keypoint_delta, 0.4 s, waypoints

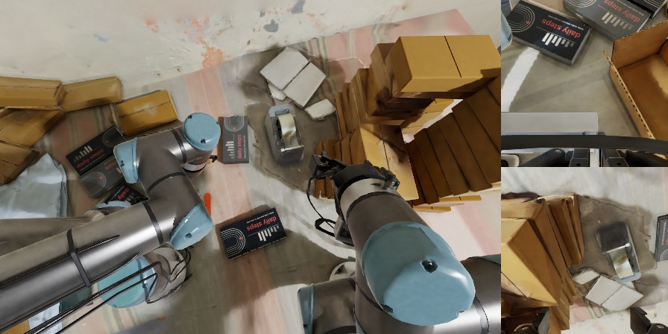R 189 430 188, 17 71 69, -97 -1 24, 87. L -231 641 220, -40 91 -1, 9 6 99, 10. Camera 761, -3 93 37, 100 3 0

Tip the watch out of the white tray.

R500500500496500501504500499 L552514518533506419524494445
